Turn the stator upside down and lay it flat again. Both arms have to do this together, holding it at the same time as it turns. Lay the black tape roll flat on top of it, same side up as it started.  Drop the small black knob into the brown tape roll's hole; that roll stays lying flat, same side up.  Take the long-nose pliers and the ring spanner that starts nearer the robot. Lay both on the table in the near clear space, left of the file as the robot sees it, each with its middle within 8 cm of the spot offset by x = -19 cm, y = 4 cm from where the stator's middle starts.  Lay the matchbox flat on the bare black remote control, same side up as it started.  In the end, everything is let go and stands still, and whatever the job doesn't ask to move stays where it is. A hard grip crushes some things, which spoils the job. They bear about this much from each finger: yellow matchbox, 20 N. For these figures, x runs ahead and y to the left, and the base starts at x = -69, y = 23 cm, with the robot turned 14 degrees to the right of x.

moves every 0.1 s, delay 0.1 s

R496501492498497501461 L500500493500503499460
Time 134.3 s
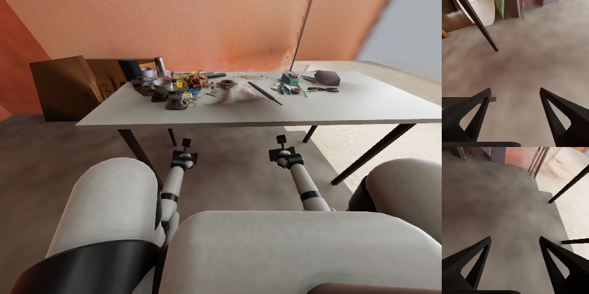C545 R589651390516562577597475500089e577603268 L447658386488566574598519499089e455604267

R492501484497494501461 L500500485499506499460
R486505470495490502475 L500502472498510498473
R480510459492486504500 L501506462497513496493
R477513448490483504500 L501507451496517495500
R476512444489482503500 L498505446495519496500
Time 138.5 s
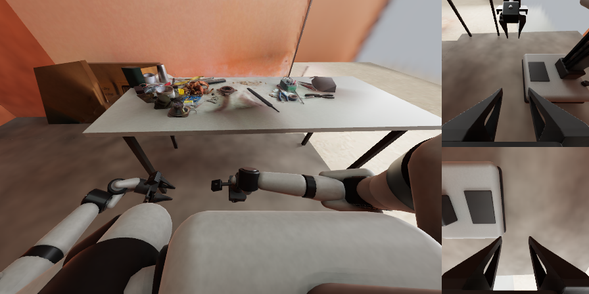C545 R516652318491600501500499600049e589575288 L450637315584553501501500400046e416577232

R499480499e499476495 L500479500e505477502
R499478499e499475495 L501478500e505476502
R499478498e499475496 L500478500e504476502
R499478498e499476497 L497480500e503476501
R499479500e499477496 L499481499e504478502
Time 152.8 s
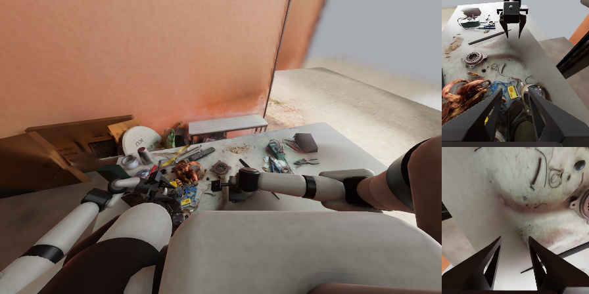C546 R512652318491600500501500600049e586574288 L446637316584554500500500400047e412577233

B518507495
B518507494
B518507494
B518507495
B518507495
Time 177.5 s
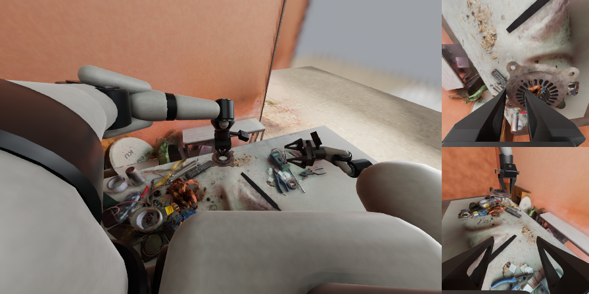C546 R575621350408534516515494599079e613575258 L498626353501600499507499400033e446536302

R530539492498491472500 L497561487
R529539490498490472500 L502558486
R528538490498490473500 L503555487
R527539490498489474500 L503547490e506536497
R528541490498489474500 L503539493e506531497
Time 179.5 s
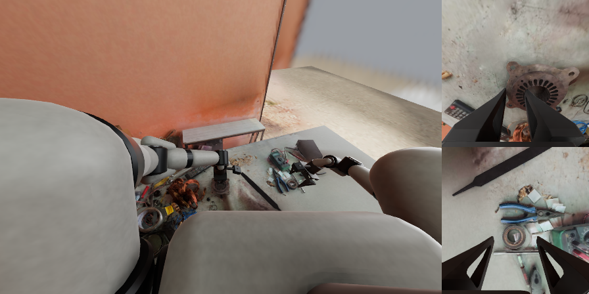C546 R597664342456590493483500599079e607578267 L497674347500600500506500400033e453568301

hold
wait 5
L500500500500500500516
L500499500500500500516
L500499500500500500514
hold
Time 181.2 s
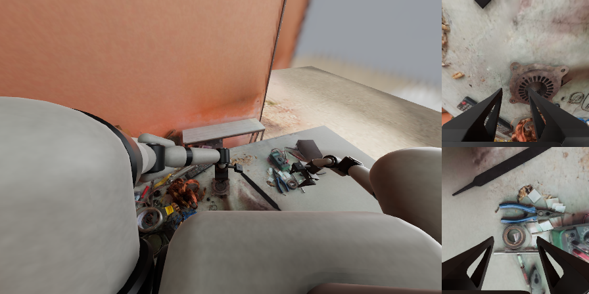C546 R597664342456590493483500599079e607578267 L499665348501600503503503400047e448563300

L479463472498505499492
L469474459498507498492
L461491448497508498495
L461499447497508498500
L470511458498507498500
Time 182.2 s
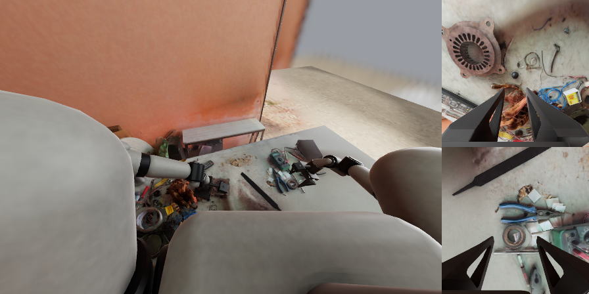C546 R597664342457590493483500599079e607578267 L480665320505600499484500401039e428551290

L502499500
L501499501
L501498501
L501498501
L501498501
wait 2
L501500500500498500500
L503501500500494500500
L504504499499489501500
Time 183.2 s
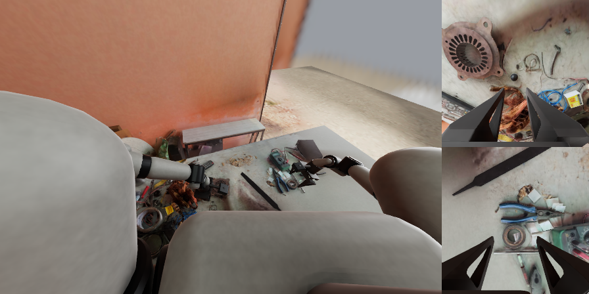C546 R597664342457590493483500599079e607578267 L480666322505600502486502401039e429553290

L507505497498486500500
L507504493497490499500
L504505492497492499500
L504506494497491500500
L504505494497492500500
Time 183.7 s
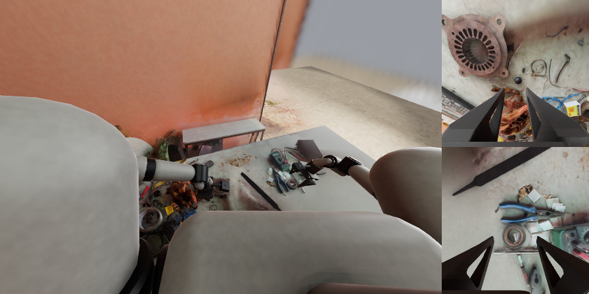C546 R597664342457590493483500599079e607578267 L482667323504600504501504400039e430558289

L503506493497495499500
L499508494497496500500
L499507495497496500500
L501506495497497500500
L500507495497497500500
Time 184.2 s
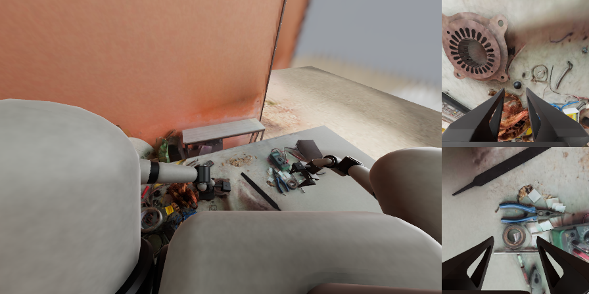C546 R597664342457590493483500599079e607578267 L483670322504600503504503400039e430561289

L499507495498497500500
L500507495498498499500
L500508495498498499500
L500508497
L501507497
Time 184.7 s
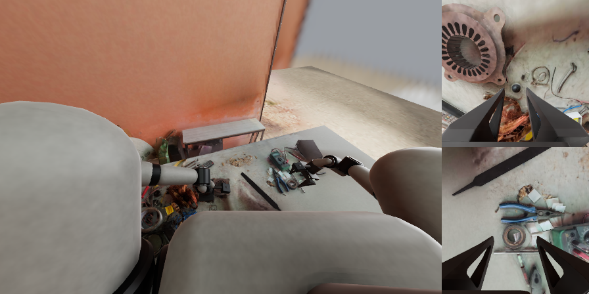C546 R597664342457590493483500599079e607578267 L482674321504600502505502400039e431563289

L501506498
L500506499
L500506499
L501506499
L500503499
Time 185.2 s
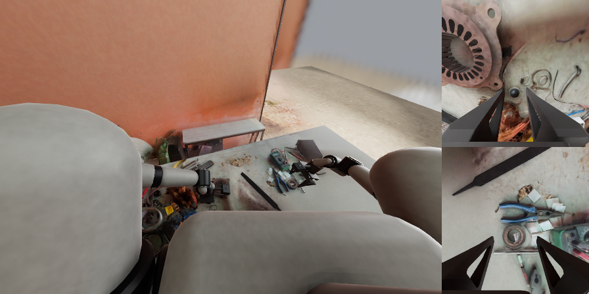C546 R597664342457590493483500599079e607578267 L483676321504600501506501400039e432565289

L500500500
hold
L500499500
L500498499
L499498499
L499498499
L500499498
L499499498
L499499498
L498499498
L499499498
L499498498500500500495
L500498499500500500495
L500499499500500500490
L499499499500500500490
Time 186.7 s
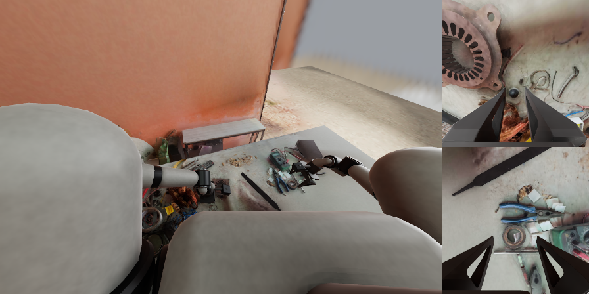C546 R597664342457590493483500599079e607578267 L483675321505600502506501400030e432565289

L499499499500500500490
L499499500500500500490
L501499500500500500490
L500499500500500500491
L501499500500500500495
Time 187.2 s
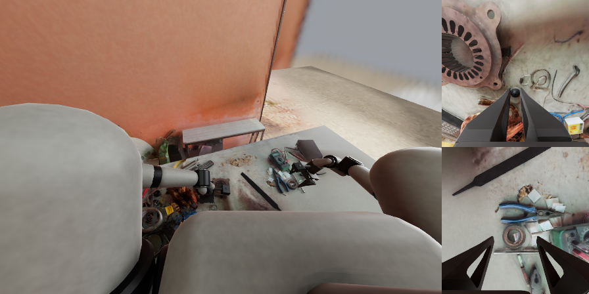C546 R597664342457590493483500599079e607578267 L483676321505600502506501400017e432565289

L501499500500500500495
L501499500500500500495
L500499500500500500505
L500495500
L500491500
L500481500
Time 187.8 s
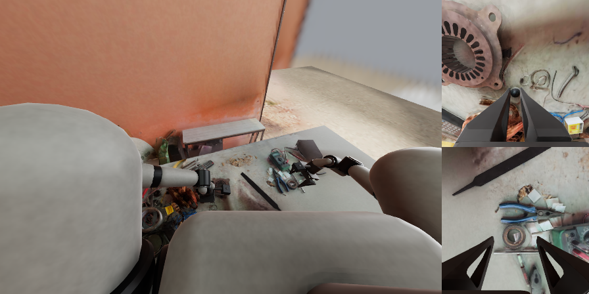C546 R597664342457590493483500599079e607578267 L484674321506600503505502400017e431563289

L497475500
L497466498
L496461497
L497462496
L497467497
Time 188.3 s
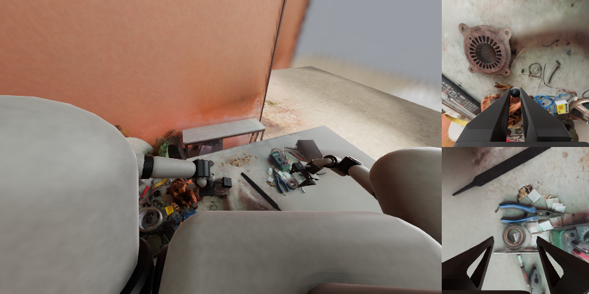C546 R597664342457590493483500599079e607578267 L484657323506600505505504400017e428554289

L496483495
L497495494
L497501493497499501500
L498501493497499500500
L499501493
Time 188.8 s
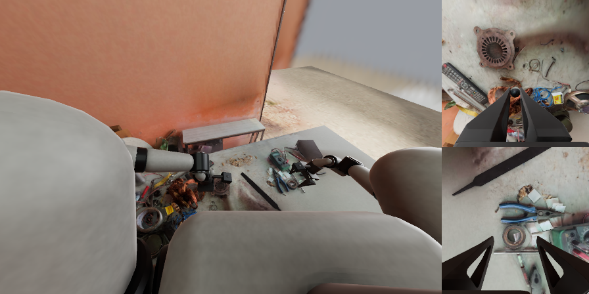C546 R597664342457590493483500599079e607578267 L483652324505600505505505400017e426550288

L500501493
L500500496
L500500497
L500500498
hold
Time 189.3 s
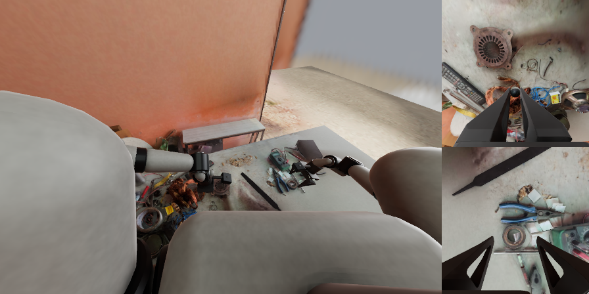C546 R597664342457590493483500599079e607578267 L483653322505600503506503400017e425549287

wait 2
L493499497500499500500
L486498494500497499500
L474498489501494497500
L466497488502491497500
L455497484502489497500
L451496482502488496500
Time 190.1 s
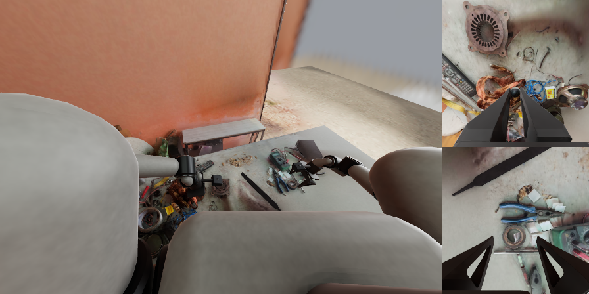C546 R597664342457590493483500599079e607578267 L470652316510599504517503401017e418543278

L446496480502487496500
L445496480503487496500
L446495479503487496500
L447495480502486496500
L446496481502486496500
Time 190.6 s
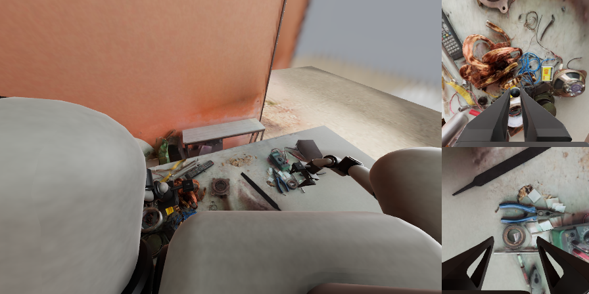C546 R597664342457590493483500599079e607578267 L445650305518598510538502408017e410532260

L442497481502487497500
L443498478502487497500
L446498478501487496500
L457509482500490497500
L466520487501493499500
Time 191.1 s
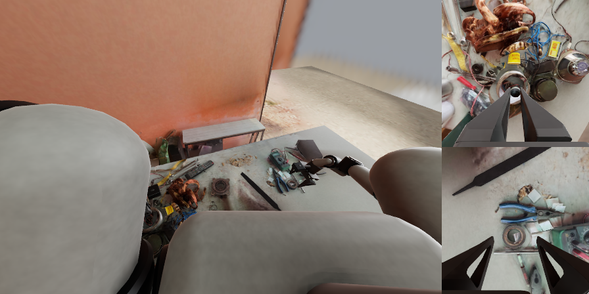C546 R597664342457590493483500599079e607578267 L419651295522596517558501418017e409526251

L485525494501496499500
L496524503
L502512508
L501503507
L499498506
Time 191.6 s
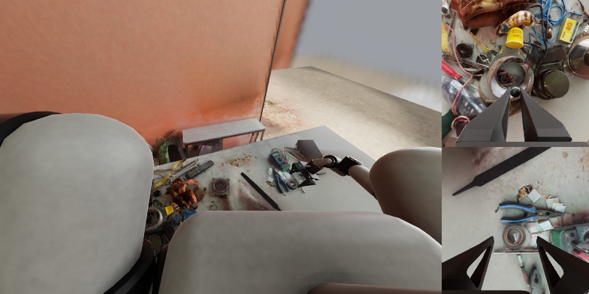C546 R597664342457590493483500599079e607578267 L416660291523596516560499420017e408531254

L499498507
L498498507
L498498507
L499498506
L500499503
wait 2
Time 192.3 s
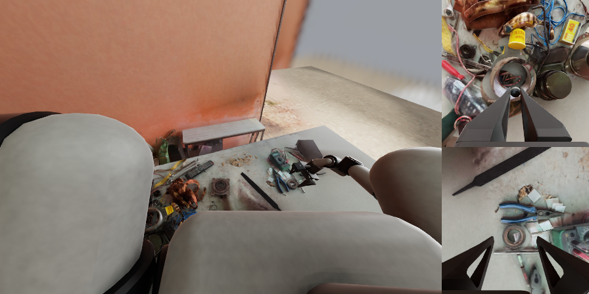C546 R597664342457590493483500599079e607578267 L415660293523596518560500420017e408532254

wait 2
L502503505
L505507509
L507511509
L506515503
L501516499
L500515498
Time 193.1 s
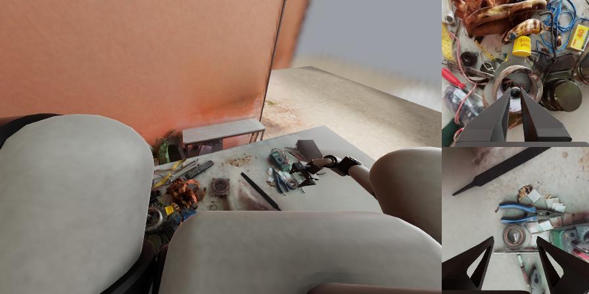C546 R597664342457590493483500599079e607578267 L417665297523595519560501420018e408536257

L500509497
L501503497
hold
hold
hold
L500500499500500500514
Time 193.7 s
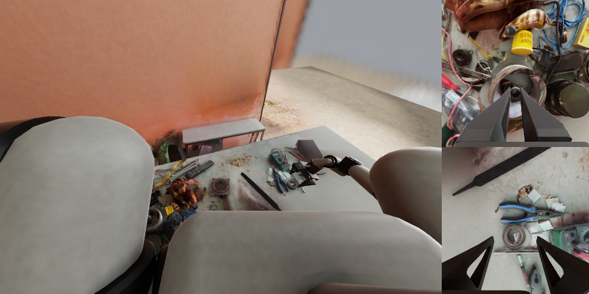C546 R597664342457590493483500599079e607578267 L417667297523596518560501420018e408539258

L500500499500500500510
L500499499500500500505
hold
hold
hold
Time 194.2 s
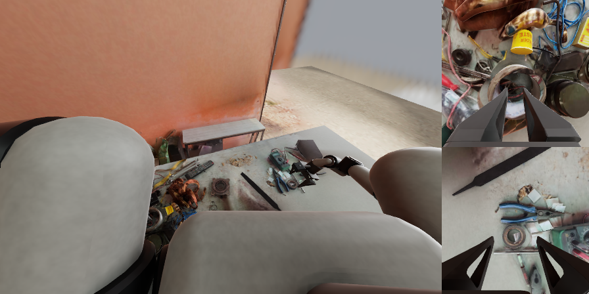C546 R597664342457590493483500599079e607578267 L417667297523596518560501420027e408538258

L500490500
L500481500
L503467499
L505459494498501500500
L522465490498504501529
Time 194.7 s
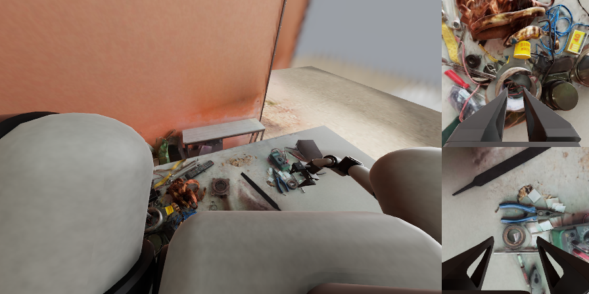C546 R597664342457590493483500599079e607578267 L420657297524595519560501420027e408532255

L536474489499506502529
L551489485499509501517
L550498484499511502500
L550502485499511503500
L556501487500511502500
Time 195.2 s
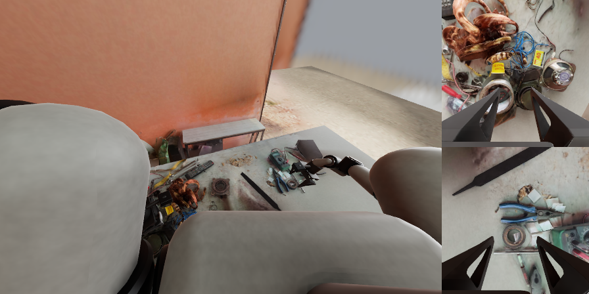C546 R597664342457590493483500599079e607578267 L441651290523596513552500415055e409528252

L553505488500511501500
L549509488500510501500
L535520490500508501500
L526528490500506500500
L508528494500504502500e500531508
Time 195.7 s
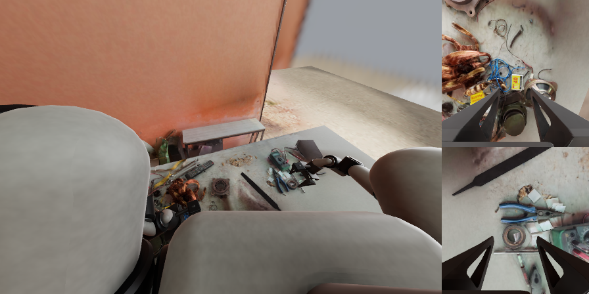C546 R597664342457590493483500599079e607578267 L462659285524597510542499409055e410538260

L502523498e500524503
L501512499
L499504497
hold
hold
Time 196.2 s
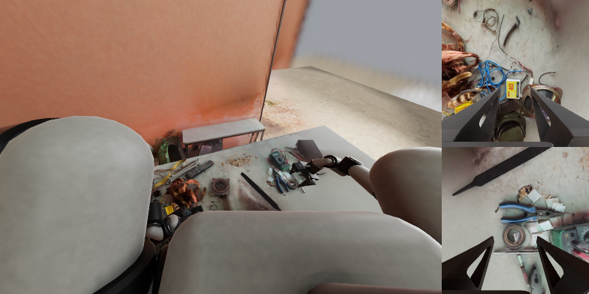C546 R597664342457590493483500599079e607578267 L463664285523597510542499409055e410546262

hold
hold
hold
hold
hold
hold
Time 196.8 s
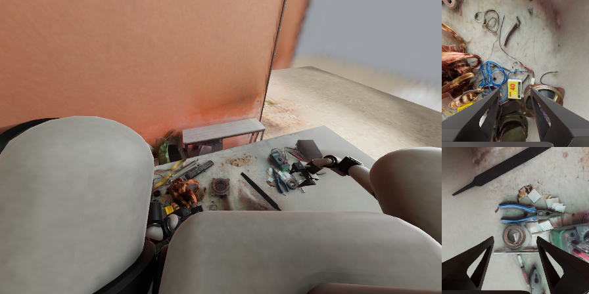C546 R597664342457590493483500599079e607578267 L463664286523597511540501409055e410547262

L498506499500502500500
L495512499500503500500
L497516499
L503515500
L505515503
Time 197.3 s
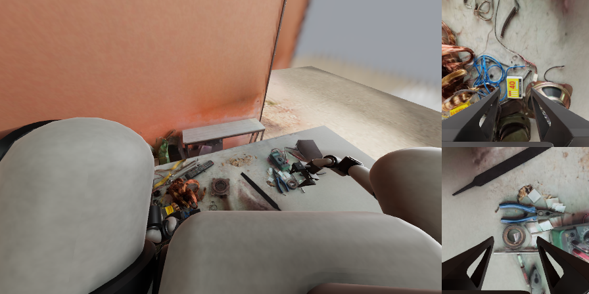C546 R597664342457590493483500599079e607578267 L460671284521597509538500407055e410550263

L504514504
L504508502501501499495
L504501502501500499495
L503499502501500499495
L503499502501500499495
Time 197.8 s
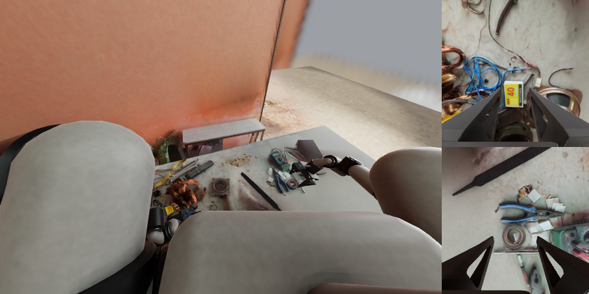C546 R597664342457590493483500599079e607578267 L461675284522597509537501407050e411554264

L503499502501500499495
L502498503501500499495
L501498502501500500495
L501499502500500500495
L501499502500500500495
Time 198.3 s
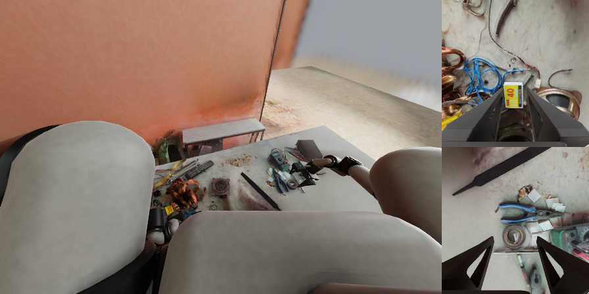C546 R597664342457590493483500599079e607578267 L461675285522597510537501407040e411554264

L501499501500500500495
L499499499500500500495
L500499499500500500495
L499499499500500500495
hold
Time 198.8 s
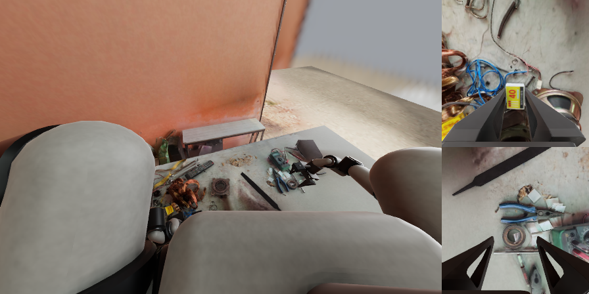C546 R597664342457590493483500599079e607578267 L461674285522597510537501407032e411554264

hold
hold
L500495499
L500491499
L500481501
L501473500
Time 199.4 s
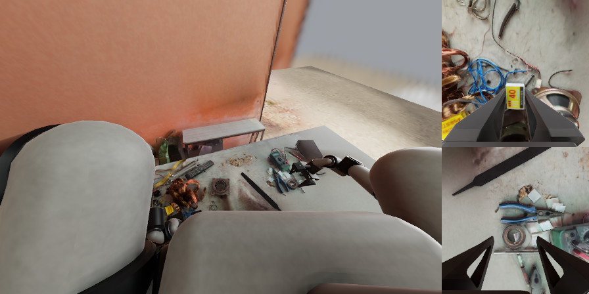C546 R597664342457590493483500599079e607578267 L462671285523597511537502407032e410550263

L499464500
L497459499e493466483
L497460500e495467482
L495466501
L496480501
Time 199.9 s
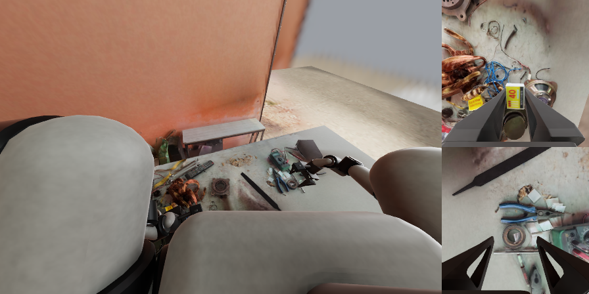C546 R597664342457590493483500599079e607578267 L462654286523597511537502407032e408539258

L498492499
L499499498
L500499498
L500499497
L500499498
L500499498
hold
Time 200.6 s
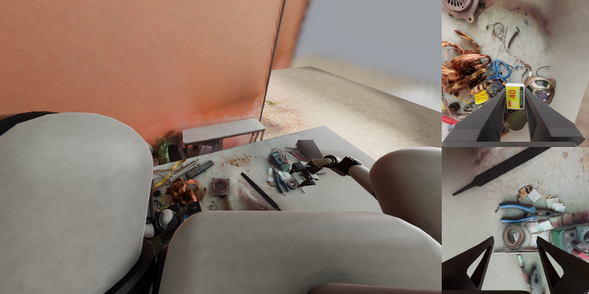C546 R597664342457590493483500599079e607578267 L461652286523597511537502407032e408536256

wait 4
L503498508499499500500
L506497516499498500500
L514495532500496499500
L518494543500495499500
L521495549500495498500
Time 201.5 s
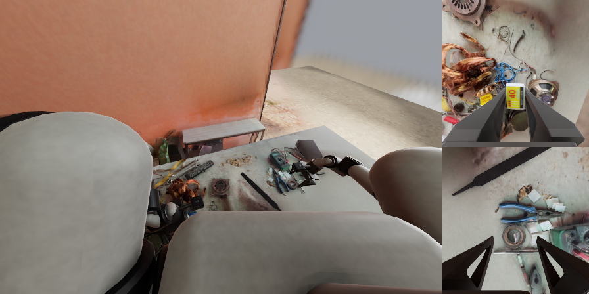C546 R597664342457590493483500599079e607578267 L465651295521597512540502408032e409539261

L520496552499494498500
L519496554499493499500
L518495555499493498500
L515497554499493498500
L511498556499493498500
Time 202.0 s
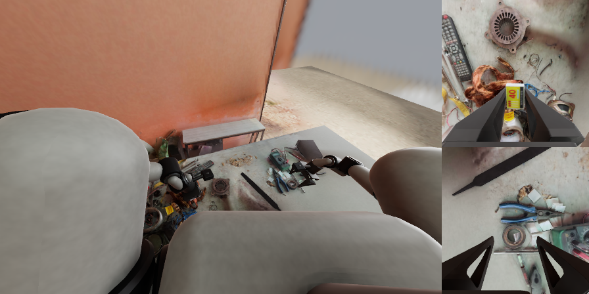C546 R597664342457590493483500599079e607578267 L471650323519597514549503413032e414549274

L509500556499494498500
L506500556499494498500
L502501556499493498500
L498501557500494498500
L496505556501495499500
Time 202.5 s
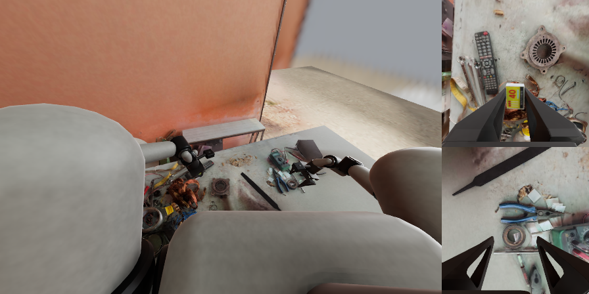C546 R597664342457590493483500599079e607578267 L470652350519597514558500419032e424557286

L496508554501495499500
L501518539501497499500
L504525526
L506526511
L505524503500499498500e511520501
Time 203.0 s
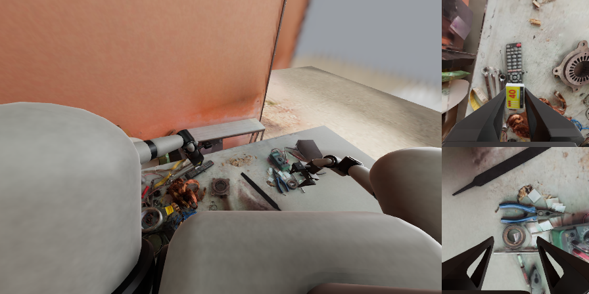C546 R597664342457590493483500599079e607578267 L467662367517597515562501421032e434563294

L505511503e506513499
L504503503
L503500502
L502498503
L502498504
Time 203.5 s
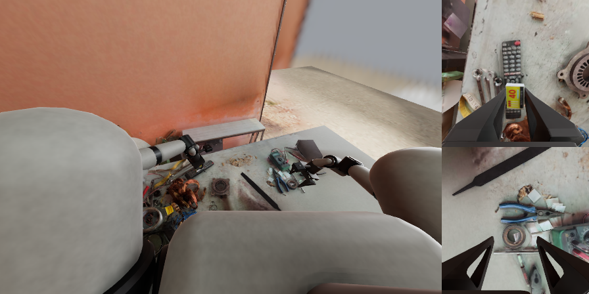C546 R597664342457590493483500599079e607578267 L468665366518597515562500422032e436568294

L502498504
L501498503
L500498502
L500498502
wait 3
L500504503500499500500
L501508506
L503509504500499500500
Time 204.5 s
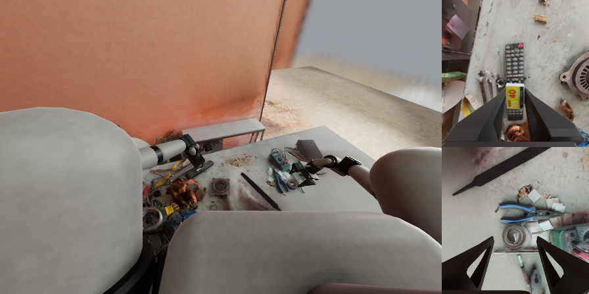C546 R597664342457590493483500599079e607578267 L467666369518597517563502423032e437568295

L505510500
L503508499
L501507499
L501504499
L501502498
